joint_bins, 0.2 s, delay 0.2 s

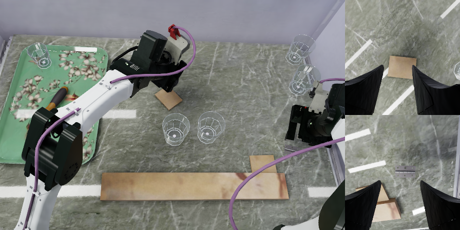R joints -24 94 63 -37 -5 -9, 316 -432 72, 38 -8 -92, -22 -97 -1, 71. L joints -33 131 113 -22 10 7, 503 -35 112, 55 -54 -64, -69 -72 2, 50. Camera -5 3 856, 45 -5 -89, -1 -100 6

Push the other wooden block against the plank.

128 127 127 129 128 127 210 128 132 128 131 129 128 149
